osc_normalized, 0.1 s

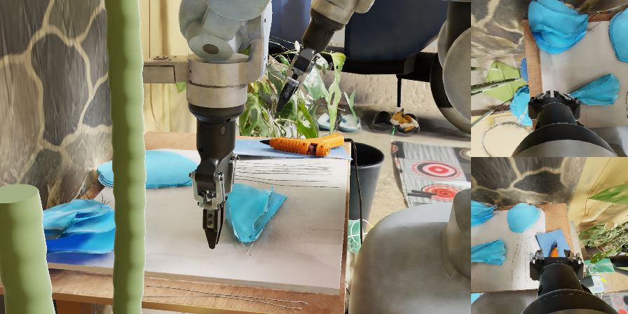R 341 -203 97, 42 2 -91, 0 -100 -3, 72. L 348 271 36, 3 1 -100, -2 -100 -1, 12. Camera 130 1038 439, 22 -91 -34, -97 -24 0

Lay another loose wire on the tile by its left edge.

[0.029, 0.016, -0.013, 0.012, 0.112, -0.029, -0.13, -0.002, -0.080, 0.027, 0.002, 0.000, -0.005, 0.74]
